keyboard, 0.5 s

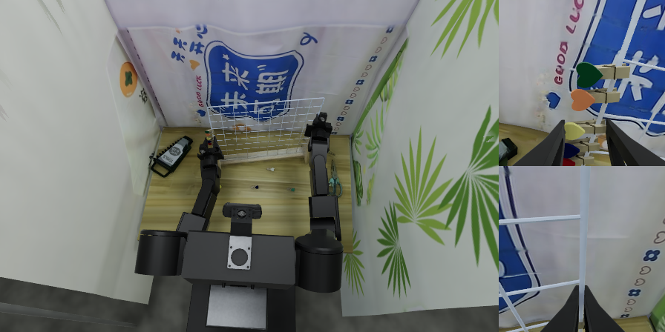R 296 998 765, 12 13 98, 99 0 -12, 4. L -162 1093 710, -7 -6 100, 97 -23 5, 37. Camera 1365, 1 88 47, 100 -1 0

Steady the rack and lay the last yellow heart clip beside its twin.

R> r2 w1 x4 L> a22 f5 s5 x9
